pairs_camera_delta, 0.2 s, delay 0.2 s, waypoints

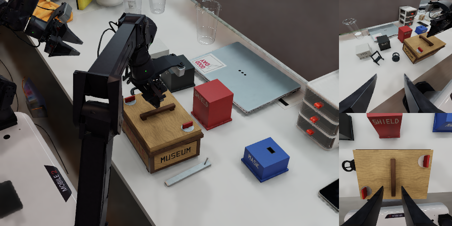R -42 -34 1145, 23 65 73, 46 58 -67, 37. L -271 -193 1267, 85 37 38, 5 66 -75, 59. Camera 890, 0 -75 -66

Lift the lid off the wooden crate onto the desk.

R: position x=+5 y=+8 z=+14 rotation rx=+0.1 ry=-0.2 rz=+0.1 grip=+1 | L: rotation rx=-0.1 ry=+0.1 rz=+0.3 grip=+1
